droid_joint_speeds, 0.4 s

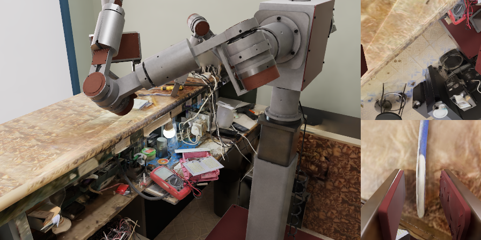R joints 153 -113 -124 -74 18 114 22, 450 74 354, 33 17 -93, 48 -88 1, 25. L joints -149 -64 123 -115 -81 139 -30, 425 420 498, -6 1 -100, -66 -75 3, 84. Camera -296 1150 824, 50 -76 -42, -83 -55 0

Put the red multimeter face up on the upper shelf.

[0.11, -0.03, 0.08, -0.12, 0.02, 0.25, 0.03, 0.38, 0.00, 0.00, 0.00, 0.00, 0.00, 0.00, 0.00, 0.00]
